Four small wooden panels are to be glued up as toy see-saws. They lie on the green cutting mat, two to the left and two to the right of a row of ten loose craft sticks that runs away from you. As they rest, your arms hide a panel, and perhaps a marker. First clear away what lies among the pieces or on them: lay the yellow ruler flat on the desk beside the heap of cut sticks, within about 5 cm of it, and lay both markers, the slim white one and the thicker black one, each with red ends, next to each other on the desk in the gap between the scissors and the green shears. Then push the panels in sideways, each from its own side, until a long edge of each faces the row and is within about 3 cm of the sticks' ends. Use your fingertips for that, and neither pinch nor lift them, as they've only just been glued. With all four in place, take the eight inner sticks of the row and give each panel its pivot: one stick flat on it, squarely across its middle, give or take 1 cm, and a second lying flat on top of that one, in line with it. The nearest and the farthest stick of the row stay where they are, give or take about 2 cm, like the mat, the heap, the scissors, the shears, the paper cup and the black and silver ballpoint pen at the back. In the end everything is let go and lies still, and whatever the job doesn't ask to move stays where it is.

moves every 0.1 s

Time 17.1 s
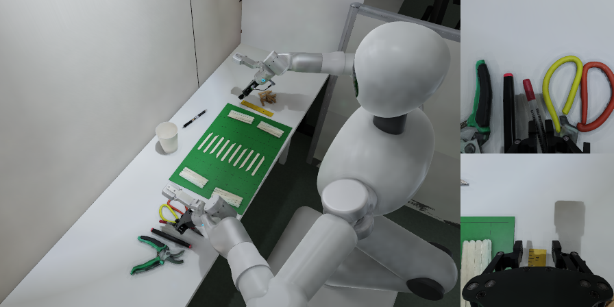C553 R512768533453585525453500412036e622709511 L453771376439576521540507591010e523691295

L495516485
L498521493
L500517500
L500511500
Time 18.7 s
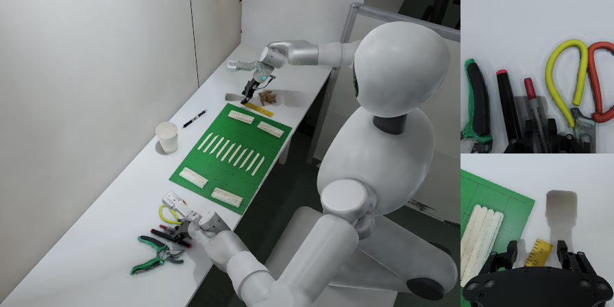C553 R513770529460591510493508401049e617698513 L452778374443577529554508584017e525690293

R502502497503484493500 L499485500
R501502497503484493500 L499472500
R500501497503483493500 L505475506497507499533
R501501497503483493500 L513485511493515498533
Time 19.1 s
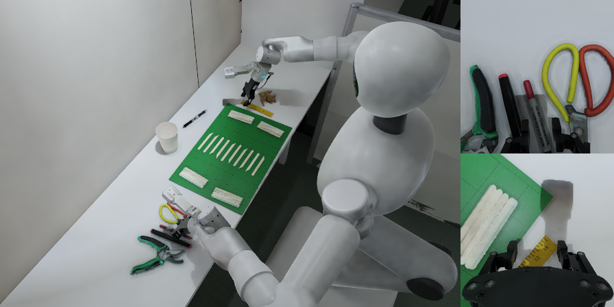C553 R514771527467594504519511402049e611691512 L454772375447579530560511579035e526688291

R501501497503484493500 L521491516490522497523
R501502498503484493500 L524492518488526496506
R501501498503483493500 L525493519487528496500
R501502498502483493500 L525494520487528496500
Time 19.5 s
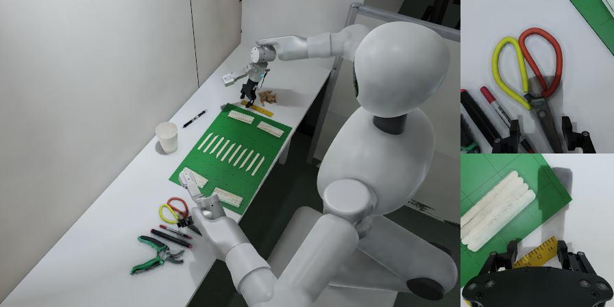C553 R515772525476597500543510410049e605685510 L465770381464588531586518548049e524688294

R501502497502483494500 L526497519487527496500
R501502497503484493500 L525498519486527496500
R501501497503484493500 L526500518486528495500
R500501497503483493500 L525500519486528495500
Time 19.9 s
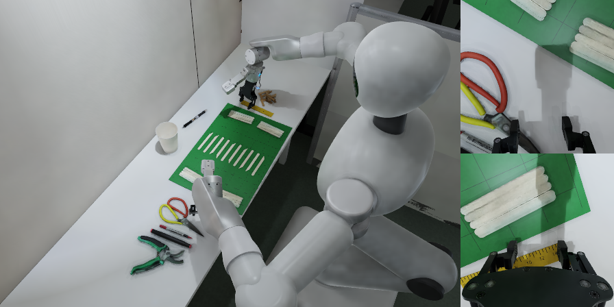C553 R516773523486599498565507424049e598682507 L477771388483596523599516505049e516687302

R501502498503483493500 L525502518486527496500
R501502497503483493500 L525503518486528496500
R501502497502484494500 L524505517487527496500
R500502497502485494500 L521505516488524496500
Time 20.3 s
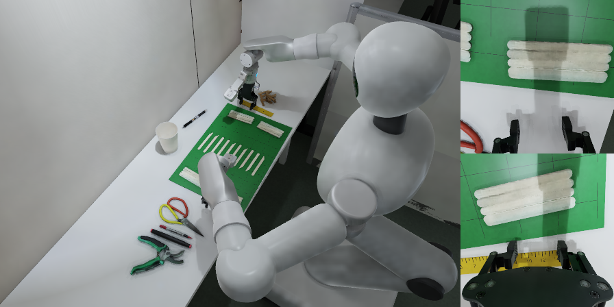C553 R516774521496600498582502443049e592682503 L487773395496600508593506465049e507682316

R500502498502489496500 L516505512491518497500
R500502498502493497500 L510505509493513499500
R501501500501497498500e494495495 L505504504496507500500
Re495495496 L501501502
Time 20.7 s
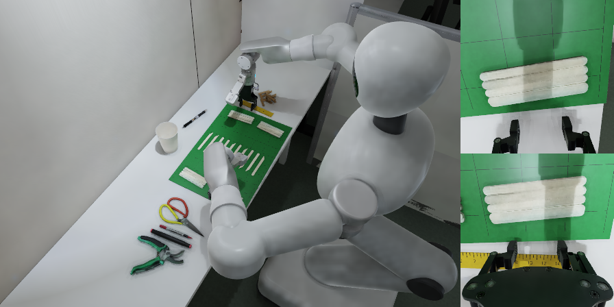C553 R517774520500600499587500450049e589681501 L492775398499600500587500450049e504680325

R499499503
hold
hold
hold
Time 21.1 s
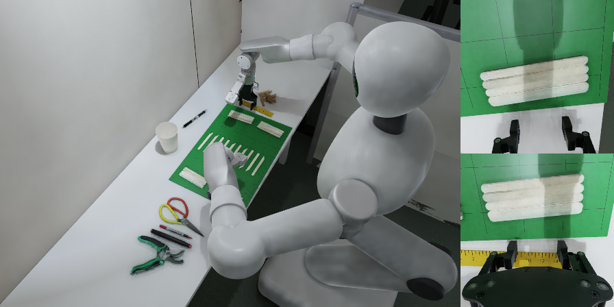C553 R516774521500600500587500450049e588681500 L491775398499600500587501450049e504680326

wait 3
R500508500 L500508503
R500515500 L500516505
R500514496 L504513505
R498507493 L505506505
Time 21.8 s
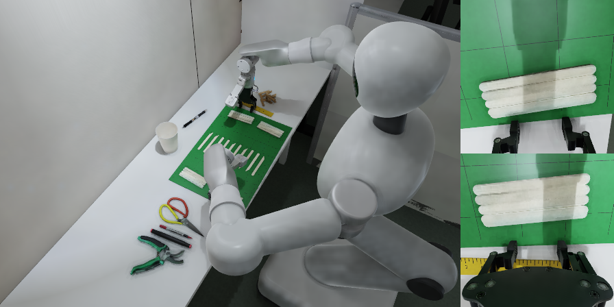C553 R516778520500600500587500450049e587683499 L491779399499600499587501450049e503682328

R491502483 L509502515
R485501474 L514501524
R482500468 L517500527
R483500469 L516500526
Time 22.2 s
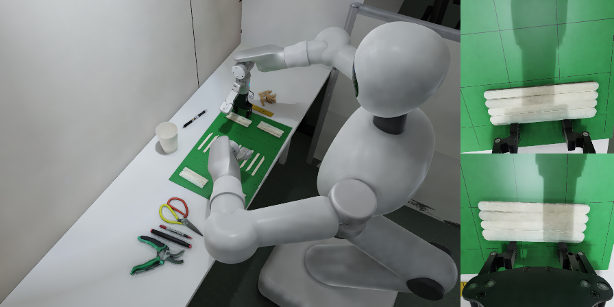C553 R510779511500600501586500450049e583683496 L496779408499600499587501450049e501683336

R483500470 L515501525
R483501470 L515501525
R483500471 L516500525
R483500470 L516500526
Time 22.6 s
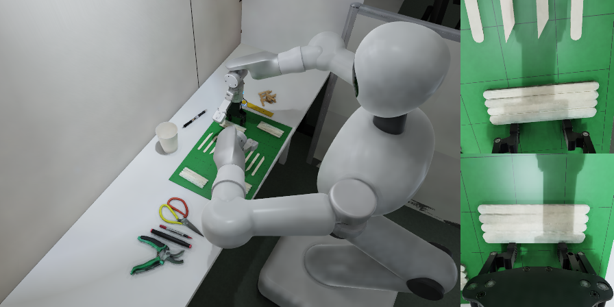C553 R505779500500600500587500450049e578684491 L501779417499600499587501450049e500684344

R488500477 L512500521
R492500484 L509500515
R497491496e497490496 L504491505
R501482500e501483501 L501482499
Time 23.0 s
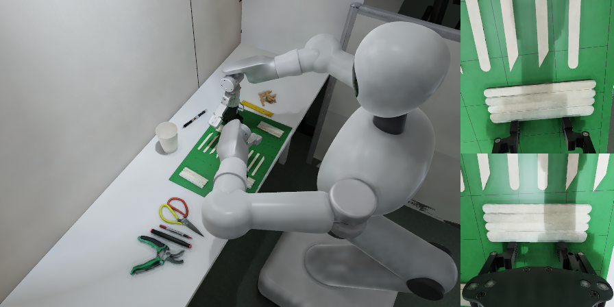C553 R501777493500600499587500450049e576683488 L505777423499600499587501450049e501684349

R515479521 L486481486
R529483532 L474485475
R542488532 L460489478e502478481
R547490521 L454491487e502482492
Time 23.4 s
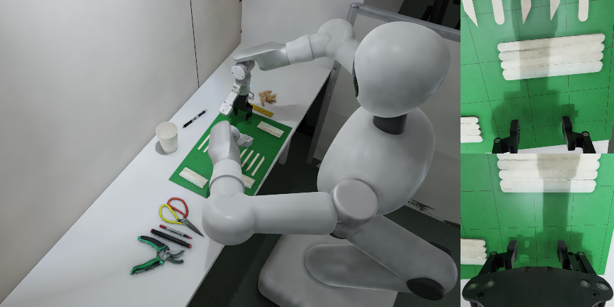C553 R513771504500600500587500450049e587675498 L494771416500600500586500449049e501677343

R555495509 L446495496
R558498503 L441499502
R559503496 L441504508
R557506494 L442508510
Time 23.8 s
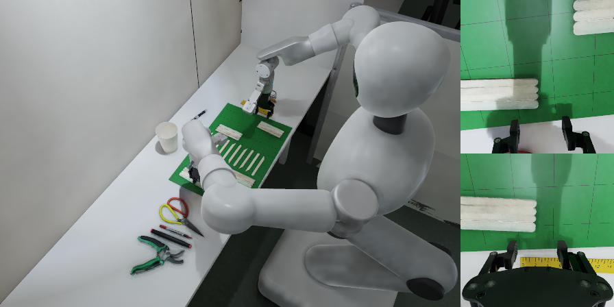C553 R536772505500600500586501450049e606669509 L470771417499600500586501449049e501676349

R546508492e543507516 L455511509
R535509493e534512512 L466512508
R517506493 L484509504
R505502497 L496505500
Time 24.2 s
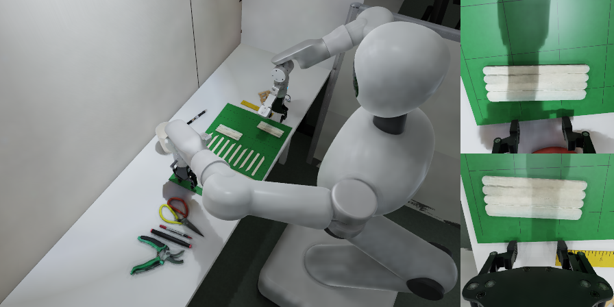C553 R548775503500600500587500450049e618671513 L459774420499600500587501450049e501681358

R500499500 L501502499
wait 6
R500507500 L498508501
R500514500 L497515501501500499500
R499513497 L500513504
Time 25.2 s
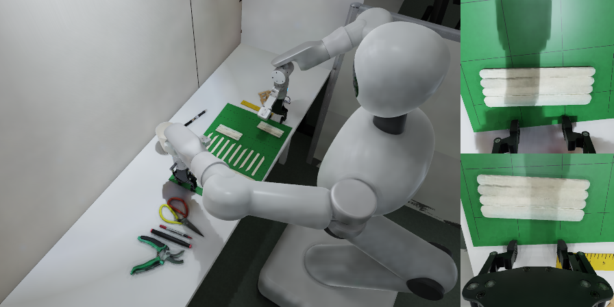C553 R548777503499600500586501450049e617672513 L458778420499600500587501450049e501683359

R497508493 L503506507
R490503483 L509501516
R485501475 L513500522
R483500471e482509496 L515500526e505497520
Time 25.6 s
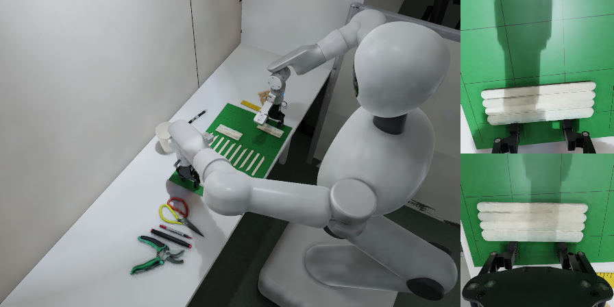C553 R544778497500600501586501449049e612674512 L462779426500600500587500450049e502684363

R484501470e482510496 L515500525e506496521
R484502469 L513500523
R483501469 L514500523
R483501470 L514500524
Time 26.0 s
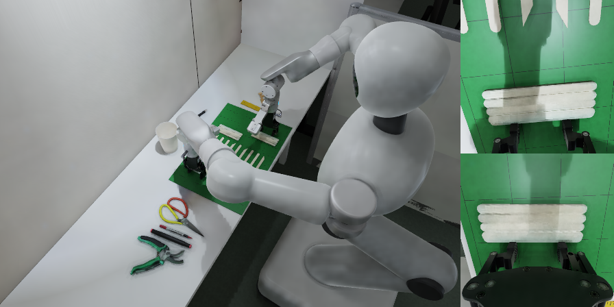C553 R537778485500600500586500450049e604677509 L467779435499600500587501450049e505684371

R483501470 L515500525
R488501478 L513500520
R491501485 L510500515
R497492494 L505491506
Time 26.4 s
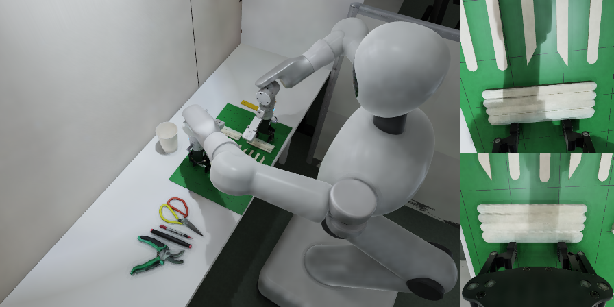C553 R533778477500600500587500450049e599678507 L471779442499600500587500450049e506684376

R500483500 L501482500
R507480518496500503500 L505479512507499496470
R513483532492500505500 L513482527514499492470e497493492
R522483549489502506500 L521489539520500489479e496504490
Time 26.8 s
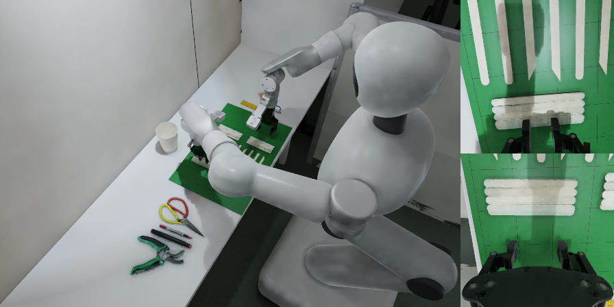C553 R535772483496600494587500450049e607675510 L474773447506599510587500451023e506682374

R525480555487503508500 L523494544523500487495
R525479557488504508500 L526502544524500486500
R523480554489503507500 L523508541522500487500
R517485542491502506500 L518511530516500489500
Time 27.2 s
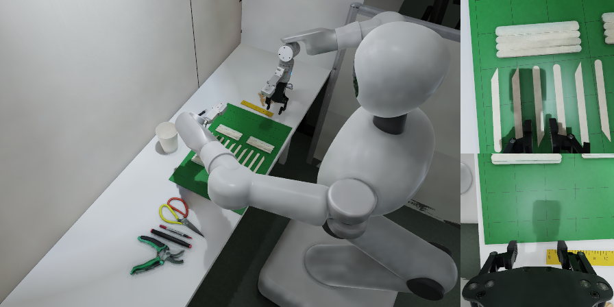C553 R545763504486596476586500449049e630675515 L483772465522588541587501450019e505690371

R512490532494503504500 L513513522511499492500
R506495514497501502500 L506507512506499496500
R501498505 L503502504
L500498502
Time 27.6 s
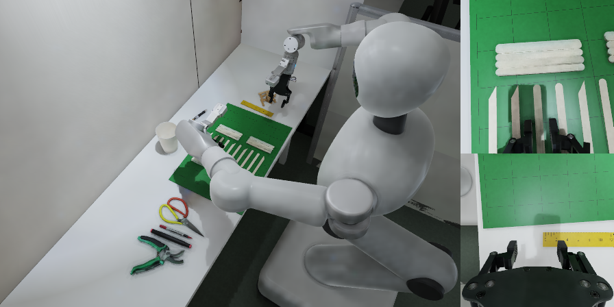C553 R548761512482594471585500447049e635676515 L486776470528582550587500451019e506696372

L500498501
L500498501
L500498502
L500499501
L500499501
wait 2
L499505500
L498510499
L499512498
